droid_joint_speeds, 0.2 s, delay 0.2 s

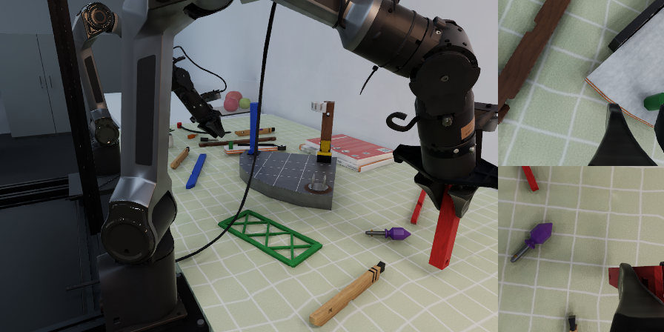R joints -30 99 -70 32 45 -59, 394 -433 131, 49 7 -87, 13 -99 -1, 19. L joints 5 86 -37 -32 14 12, 339 305 68, 58 -5 -81, 27 -93 25, 27. Camera -46 -676 337, 42 84 -34, 89 -45 0

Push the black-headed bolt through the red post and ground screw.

[0.00, 0.00, 0.00, 0.00, 0.00, 0.00, 1.00, 0.44, 0.18, -0.29, 0.04, 0.39, 0.75, 0.72]
